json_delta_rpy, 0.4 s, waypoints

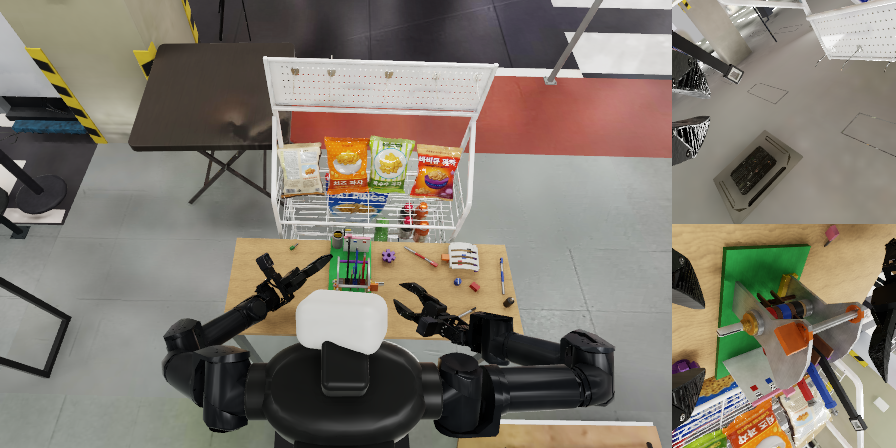R 352 -193 111, 66 63 -40, 69 -31 65, 54. L 418 34 230, 29 -79 55, -68 24 70, 21. Camera -112 20 1347, 50 -1 -86, 0 -100 1

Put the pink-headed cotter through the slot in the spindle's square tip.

{"right": {"position": {"x": 10.0, "y": -25.0, "z": 15.0}, "rotation": {"roll": 8.6, "pitch": 14.3, "yaw": 2.9}, "grip": 0.70}, "left": {"position": {"x": -2.0, "y": 4.0, "z": -4.0}, "rotation": {"roll": -12.3, "pitch": 11.8, "yaw": 1.9}, "grip": 0.23}}
